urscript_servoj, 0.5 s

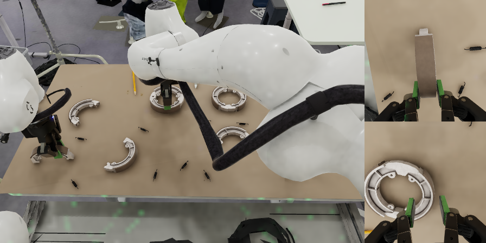R joints 64 39 -31 -82 22 117 117, 538 70 48, 2 3 -100, -99 -12 -2, 38. L joints 18 -32 -25 -163 -16 133 -90, 337 383 48, 0 1 -100, 99 12 0, 26. Camera -124 -6 705, 66 2 -75, 1 -100 -2
servoj([1.1236, 0.6776, -0.5338, -1.4365, 0.3786, 2.0477, 2.0470]) # right
rq_move(136) # right
servoj([0.3126, -0.5580, -0.4371, -2.8524, -0.2859, 2.3209, -1.5709]) # left
rq_move(174) # left

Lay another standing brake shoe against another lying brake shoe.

servoj([1.0656, 0.4625, -0.4343, -1.6390, 0.4801, 2.1812, 1.5864]) # right
rq_move(137) # right
servoj([0.1758, -0.5454, -0.3058, -2.7539, -0.3741, 2.2116, -1.2007]) # left
rq_move(255) # left
